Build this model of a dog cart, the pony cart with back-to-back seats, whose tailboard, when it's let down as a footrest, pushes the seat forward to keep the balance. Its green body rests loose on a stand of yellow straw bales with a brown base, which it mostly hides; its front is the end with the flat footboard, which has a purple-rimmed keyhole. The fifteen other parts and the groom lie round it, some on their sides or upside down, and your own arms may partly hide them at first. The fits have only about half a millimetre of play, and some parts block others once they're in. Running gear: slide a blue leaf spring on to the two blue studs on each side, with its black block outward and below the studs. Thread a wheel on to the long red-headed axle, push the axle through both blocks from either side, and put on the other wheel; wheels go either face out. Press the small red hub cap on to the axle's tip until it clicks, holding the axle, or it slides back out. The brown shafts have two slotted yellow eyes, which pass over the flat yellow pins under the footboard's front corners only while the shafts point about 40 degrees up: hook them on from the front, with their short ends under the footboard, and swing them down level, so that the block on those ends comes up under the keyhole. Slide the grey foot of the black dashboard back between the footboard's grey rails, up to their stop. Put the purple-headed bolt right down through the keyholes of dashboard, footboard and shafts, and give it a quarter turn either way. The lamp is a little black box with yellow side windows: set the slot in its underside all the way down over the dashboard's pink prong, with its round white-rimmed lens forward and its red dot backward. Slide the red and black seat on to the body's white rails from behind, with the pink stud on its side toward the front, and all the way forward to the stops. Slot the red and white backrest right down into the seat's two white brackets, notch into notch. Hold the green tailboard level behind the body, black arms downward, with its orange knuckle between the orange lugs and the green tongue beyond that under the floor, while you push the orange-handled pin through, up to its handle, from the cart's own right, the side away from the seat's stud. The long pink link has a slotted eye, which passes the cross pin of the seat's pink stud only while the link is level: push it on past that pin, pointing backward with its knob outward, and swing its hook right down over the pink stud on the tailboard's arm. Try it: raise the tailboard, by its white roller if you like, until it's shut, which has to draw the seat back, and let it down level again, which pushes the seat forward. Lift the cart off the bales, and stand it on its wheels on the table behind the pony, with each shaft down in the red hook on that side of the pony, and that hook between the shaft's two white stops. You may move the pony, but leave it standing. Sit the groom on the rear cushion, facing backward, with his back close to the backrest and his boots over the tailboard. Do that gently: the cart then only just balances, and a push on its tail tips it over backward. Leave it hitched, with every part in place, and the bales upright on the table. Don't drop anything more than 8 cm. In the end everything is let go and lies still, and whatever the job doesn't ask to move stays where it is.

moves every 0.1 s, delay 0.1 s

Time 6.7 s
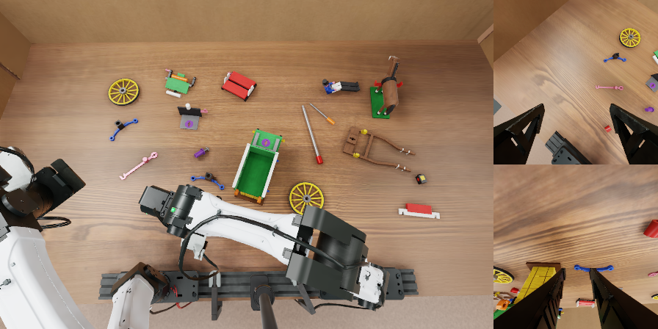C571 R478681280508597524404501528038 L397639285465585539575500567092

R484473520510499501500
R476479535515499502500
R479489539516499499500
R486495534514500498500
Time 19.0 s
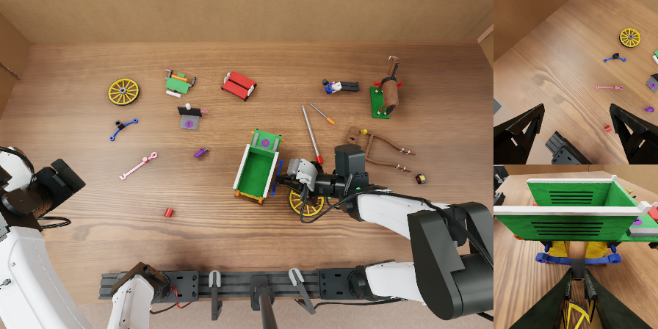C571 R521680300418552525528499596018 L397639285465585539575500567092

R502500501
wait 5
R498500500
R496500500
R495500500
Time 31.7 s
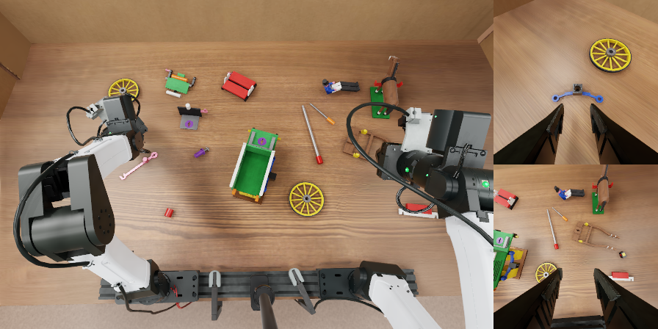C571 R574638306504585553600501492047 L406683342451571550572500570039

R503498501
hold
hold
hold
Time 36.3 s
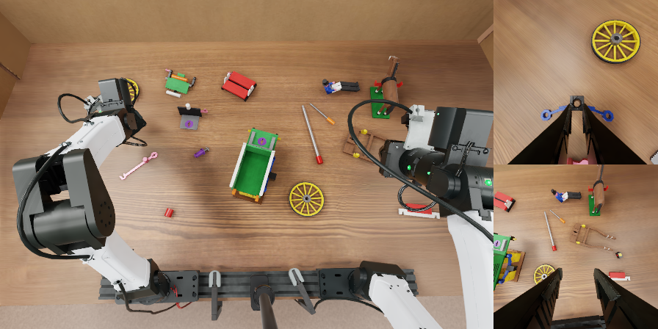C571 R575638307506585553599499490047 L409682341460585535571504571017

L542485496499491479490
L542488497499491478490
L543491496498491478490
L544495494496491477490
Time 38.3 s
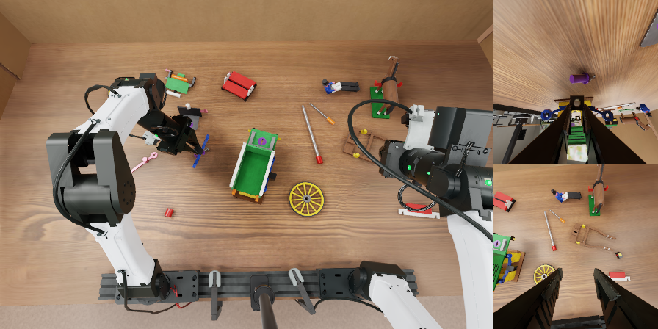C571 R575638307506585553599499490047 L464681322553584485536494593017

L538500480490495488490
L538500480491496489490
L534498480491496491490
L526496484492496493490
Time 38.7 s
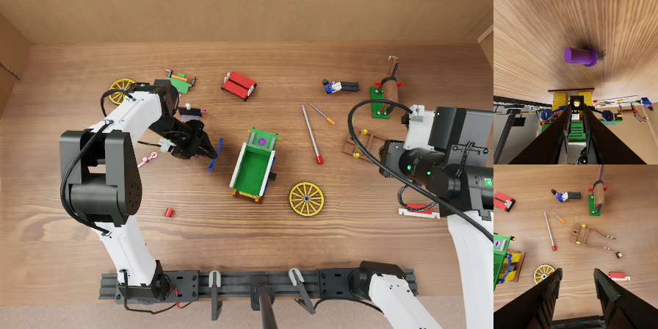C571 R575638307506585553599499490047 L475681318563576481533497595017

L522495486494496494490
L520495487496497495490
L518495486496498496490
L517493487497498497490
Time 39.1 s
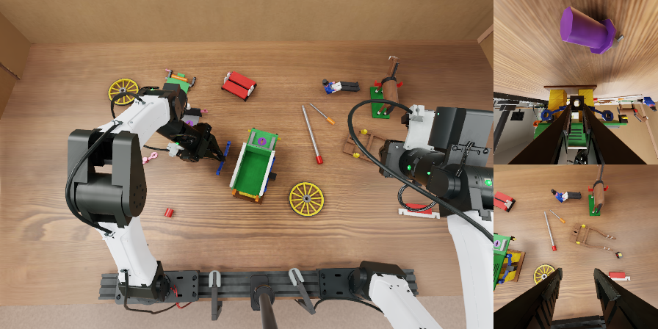C571 R575638307506585553599499490047 L480682317565573480531499595017

L516492488498498497490
L516491488498498497490
L516489488498498497490
L513489490499499497490
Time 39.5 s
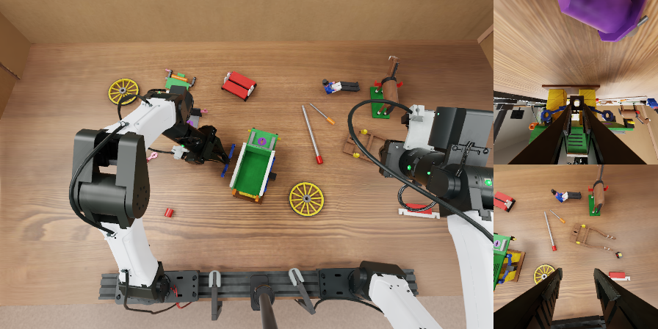C571 R575638307506585553599499490047 L484683315565573478530501595017

L510489490499499497490
L508490491499499497490
L507490492500499497490
L507490492500499497490
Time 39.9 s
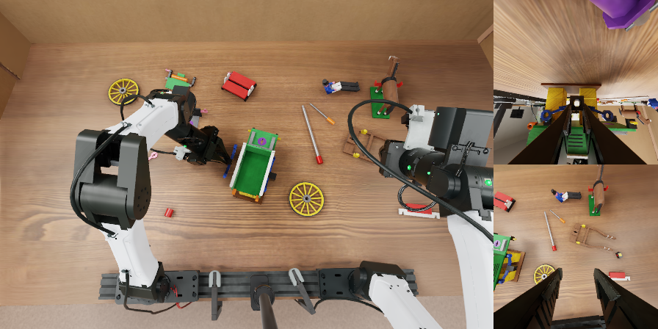C571 R575638307506585553599499490047 L485683315565572478530502595017

L507490491500499497490
L506491493500499497490
L504494496
L502498498
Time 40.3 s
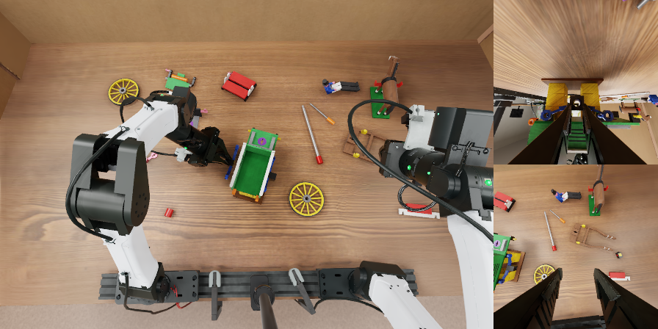C571 R575638307506585553599499490047 L486680313567571479529500596017

hold
hold
hold
hold
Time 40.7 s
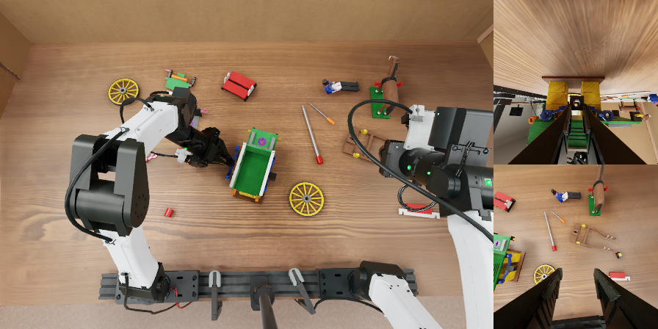C571 R575638307506585553599499490047 L487680312568570479529501596017

hold
L500500499
L501500497
L502499497
L503499498
L503500499
L503500499
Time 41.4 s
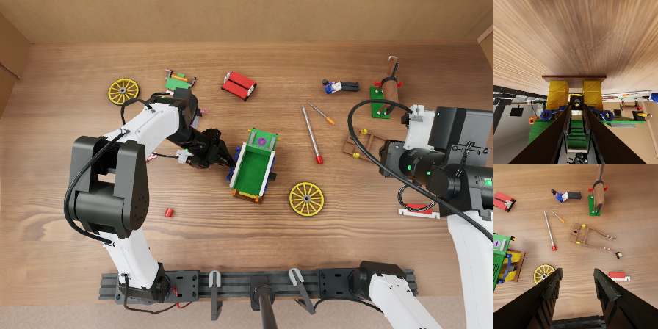C571 R575638307506585553599499490047 L487680312568570479529500596017

hold
hold
hold
hold
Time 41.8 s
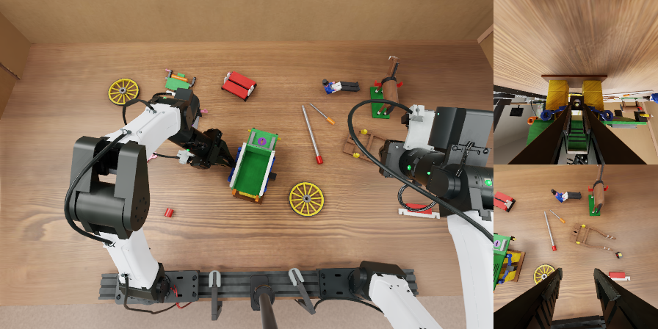C571 R575638307506585553599499490047 L488680311568571479529501596017

hold
L500500500
L501500499
L502500499
L502500499
L503500499
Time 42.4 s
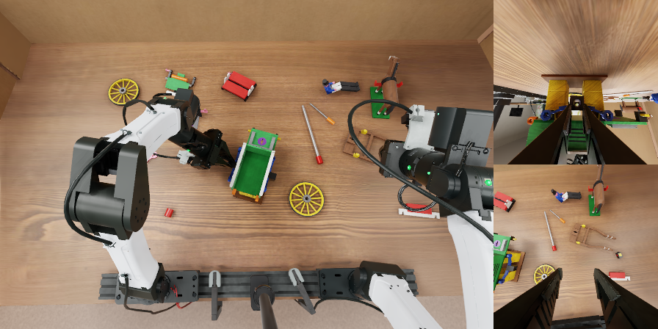C571 R575638307506585553599499490047 L488680311568571479529501596017

L503500499
L504500498
L504500499
L505500498
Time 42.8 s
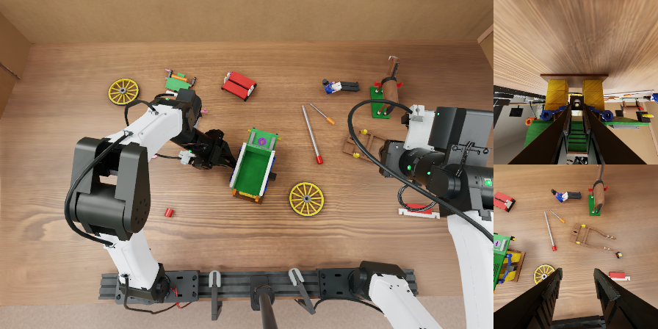C571 R575638307506585553599499490047 L489680311568571479529500596017

L506500498500499500490
L504500498
L502500499
hold
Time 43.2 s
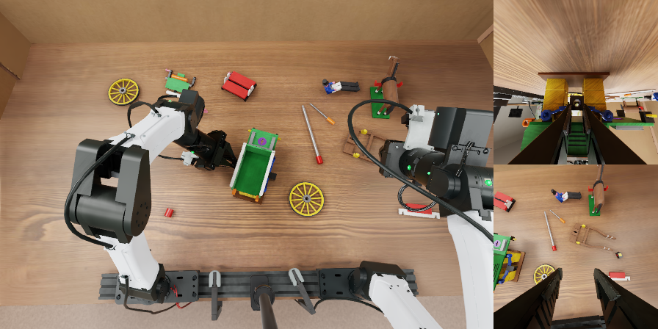C571 R575638307506585553599499490047 L491680310568571480529500596017

hold
hold
L500500500500500500521
L500500500500500500521
L500500500500500500516
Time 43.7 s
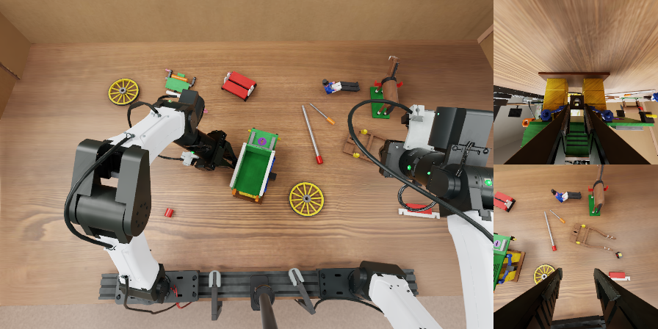C571 R575638307506585553599499490047 L491680310568571480528500596029

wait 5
L499499501
L497499501
L497498502
L496497503
L496496503
L496495503
L495494504
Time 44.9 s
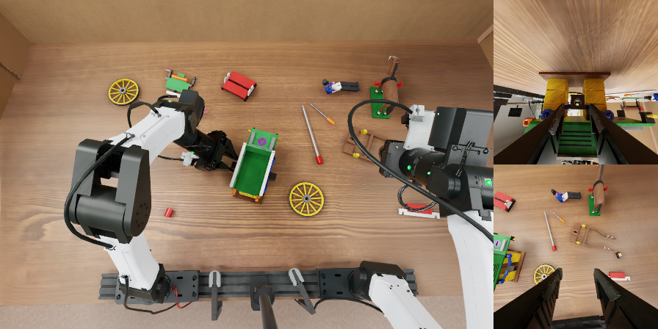C571 R575638307506585553599499490047 L491680310568571479528501596037

L494493505
L493491507
L492489509503499500500
L490485512504499500500
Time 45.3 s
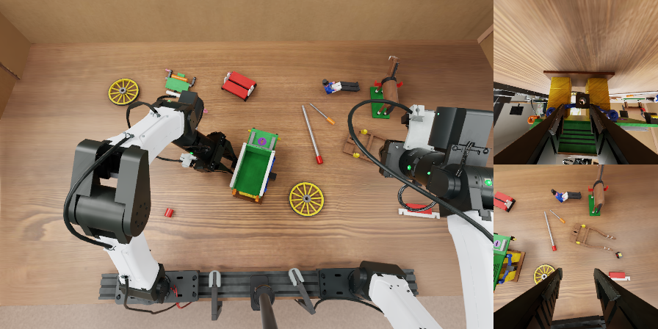C571 R575638307506585553599499490047 L490679309567570477529503596037

L489482513504499500500
L491485514505500499500
L493490513505500500500
L495493510504500500500
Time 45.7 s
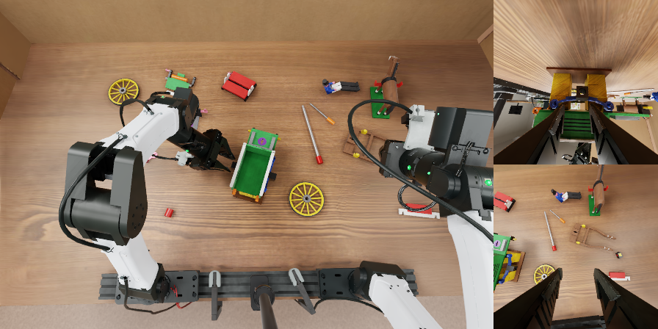C571 R575638307506585553599499490047 L488676309568570478528503596037

L496494509503500500500
L496494510503500500500
L496494510504500500500
L496496508503500500500
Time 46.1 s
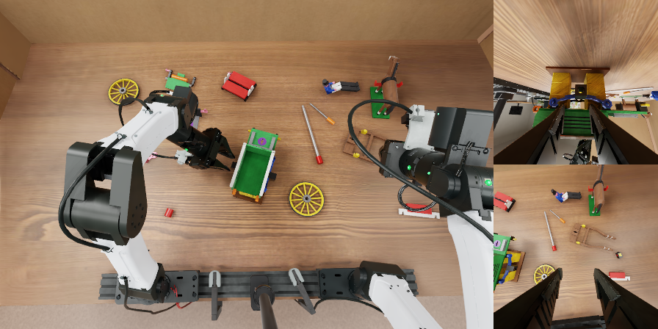C571 R575638307506585553599499490047 L488675310568570479528502596037

L497499504
L498500502
hold
hold
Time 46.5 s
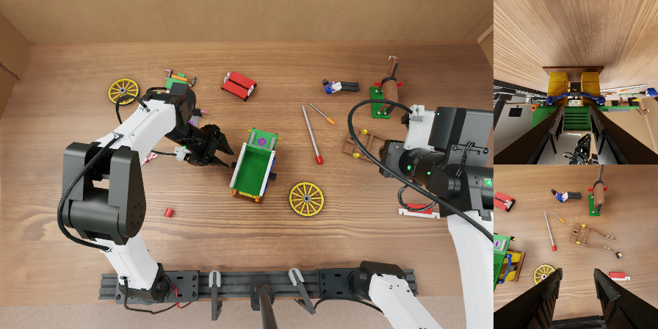C571 R575638307506584553599499490047 L487674312568571480528499596037

hold
R508500497500504500500 L494491502
R516500494500507500500 L488481503
R523500491500510500500 L492470503504503502500
R526500488500512500500 L500463501507506504500
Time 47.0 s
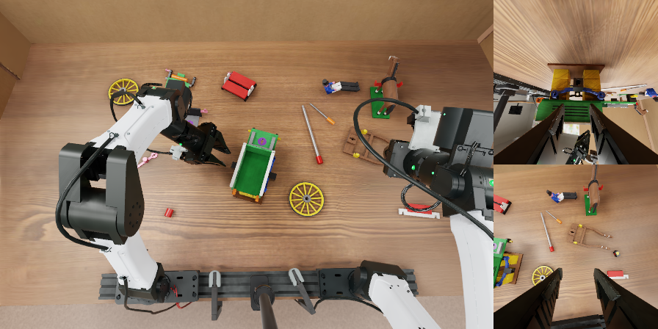C571 R579637306509584553599499485047 L485671312567571479528503596037

R522501488499510500500 L505465499508506505500
R522502487499511500500 L516469495509508507506
R523503486499511501500 L527475488508509510506
R525503486499512501500 L533478485507510511500
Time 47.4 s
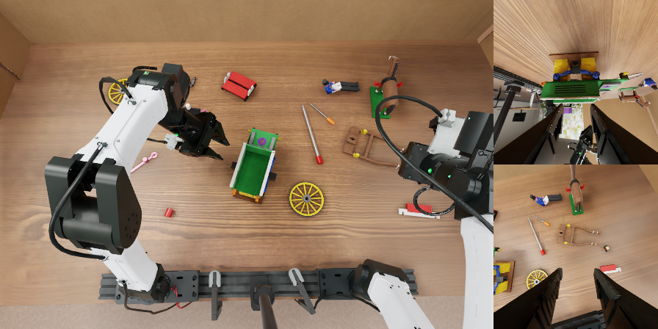C571 R587637303516584552596499472047 L486659312562576480534496594041

R526504485499512501500 L535482484507508512500
R526504485499513501500 L534486486508507513500
R524504485499512501500 L532491486507506513500
R524504486499512501500 L533494487507506513500
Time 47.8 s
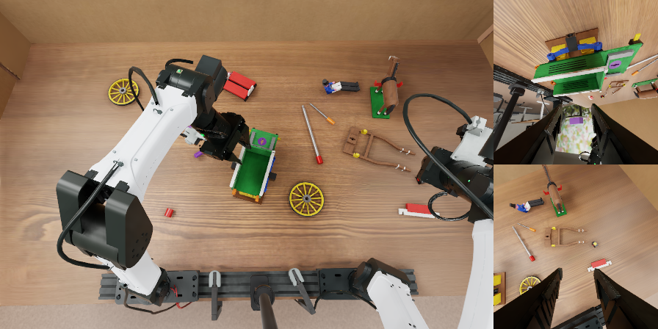C571 R598636299524584549590499457047 L499653307551584480548492588042

R525504486499512501500 L534497486508506514500
R523504488499511501500 L532500488507505513500
R520504490499510501500 L533507487507505514500
R518504493499508501500 L533515488506505516500
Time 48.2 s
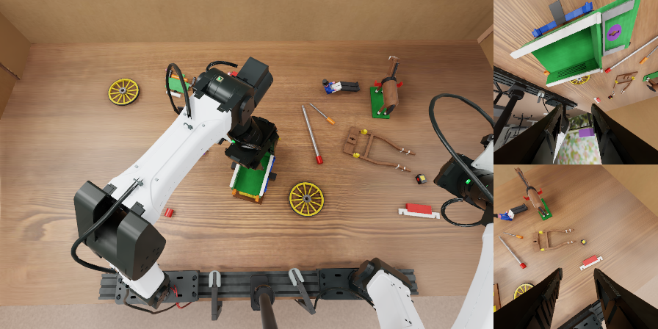C571 R605636295530584545584499445047 L509649303541590484557489582042

R516503494499507501500 L531520489505505516500
R511502498499505500500 L531526489506505516500
R506501500 L531528491507505516500
R503500502 L530528491507506516500
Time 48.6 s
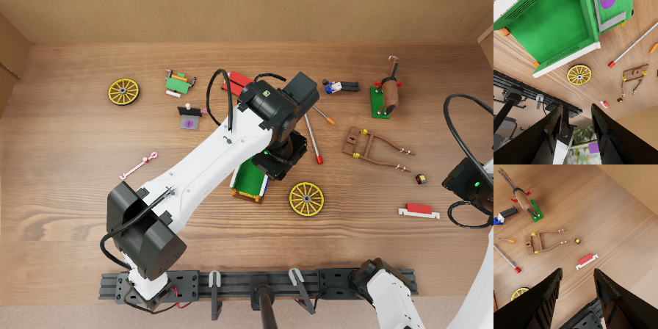C571 R610637292533585542579499439047 L522651297527595489566490574042

R502500502 L529533491507506516500
R502500502 L528538492508505515500
R502500501 L528541492508505515500
R502500501 L523545494507504513500
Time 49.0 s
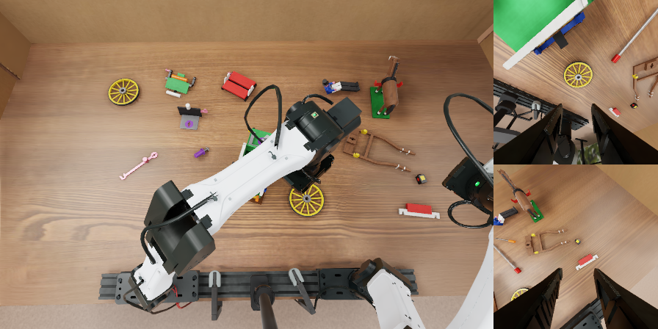C571 R611637293533585542579499439047 L533658293514599494574493567042

L517545497506503511500
L512541499505501509500
L508538499504501508500
L506532498502500507500
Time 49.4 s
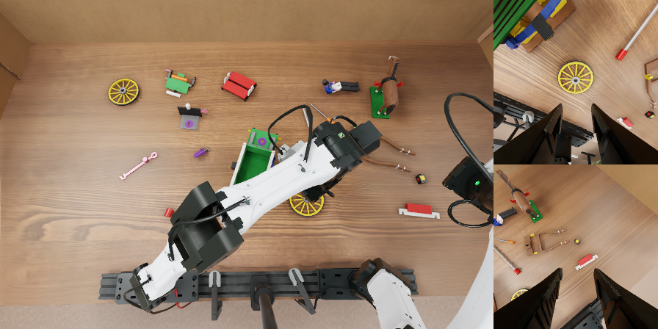C571 R611638293533585541579499438047 L539667292506600499578496563042

L502531497501500506500
L501531497500500505500
L499530496500500505500
L495533493499500507500
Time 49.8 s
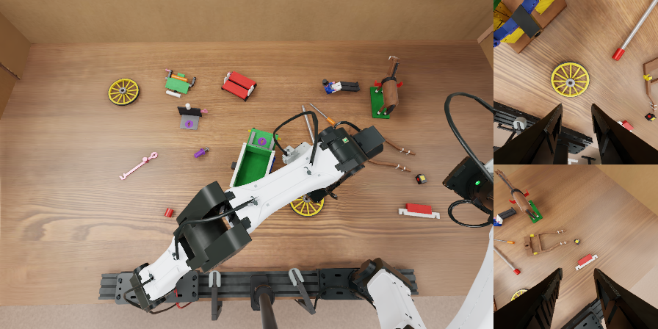C571 R611638293534585541578499438047 L541671293507600502578493562042

L495533493499500507500
L495533492498500507500
L495533492498500507500
L495532492498500507500
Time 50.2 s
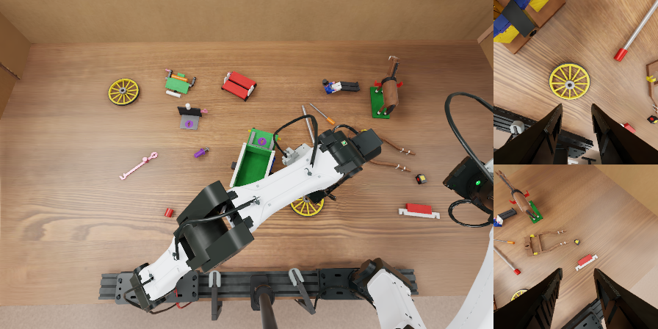C571 R611637293534585542578499438047 L541673293507600502578493562042

L495530492498500507500
L494527492498500507500
L494526492498500507500
L495525493498500507500
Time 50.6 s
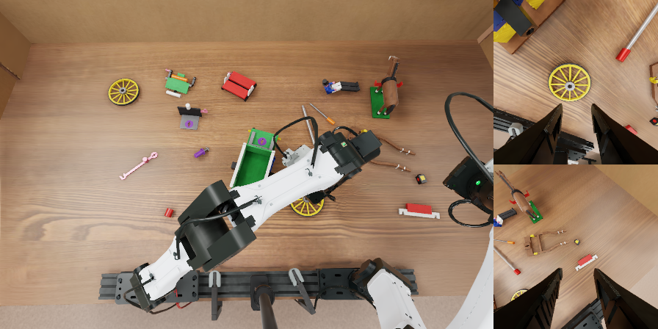C571 R611637293534585542578499438047 L541675293506600502578494562042

L495525493498500507500
L495521494499499506500
L496512496500499503500
L499503499
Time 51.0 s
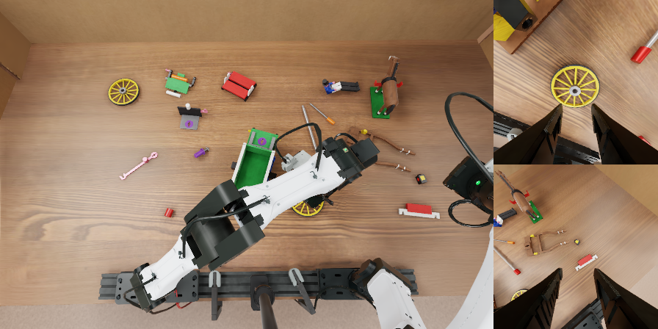C571 R611637293534585542578499438047 L540681291501600500579499562042

hold
L501497501
L501497501
L501497500
